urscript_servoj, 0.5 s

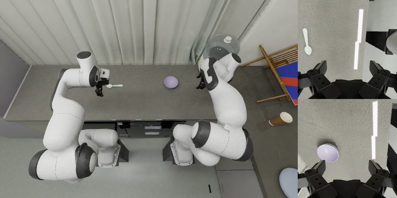R joints -16 -30 -8 -142 18 114 27, 393 -394 304, 18 29 -94, -97 22 -11, 85. L joints 0 -42 0 -146 -1 104 45, 330 296 317, 0 0 -100, -100 -1 0, 85. Camera -186 1 1137, 47 -3 -88, -3 -100 2
servoj([-0.2730, -0.5281, -0.1326, -2.4815, 0.3090, 1.9939, 0.4767]) # right
rq_move(0) # right
servoj([0.0035, -0.7363, -0.0059, -2.5438, -0.0088, 1.8079, 0.7780]) # left
rq_move(0) # left

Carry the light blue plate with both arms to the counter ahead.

servoj([-0.5683, -0.1747, -0.3311, -2.3172, 0.6735, 2.1601, 0.0586]) # right
